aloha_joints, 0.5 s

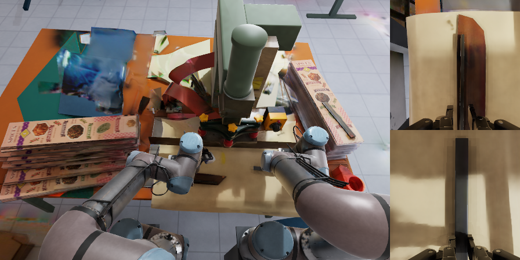R joints -97 -87 -141 -41 90 90, 322 -408 25, 0 0 -100, 100 -9 0, 19. L joints -105 -78 -143 -50 90 80, 264 33 56, 0 0 -100, 100 -7 0, 23. Camera -124 19 1043, 54 0 -84, 2 -100 1
[-1.826, -1.359, -2.488, -0.869, 1.576, 1.400, 0.26, -1.685, -1.523, -2.467, -0.720, 1.579, 1.565, 0.22]

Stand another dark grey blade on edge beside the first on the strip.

[-1.824, -1.355, -2.482, -0.876, 1.576, 1.401, 0.26, -1.685, -1.524, -2.467, -0.721, 1.579, 1.565, 0.01]
